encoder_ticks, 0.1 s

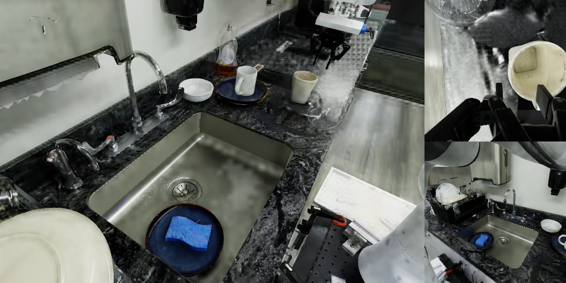R joints -40 24 -16 -94 11 118 25, 413 -525 307, 6 2 -100, 99 10 6, 43. Camera 202 449 673, 44 -62 -65, -79 -61 5
1594,2325,1871,974,2172,3388,2327,43

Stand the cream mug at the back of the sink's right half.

1600,2324,1877,895,2178,3477,2322,42
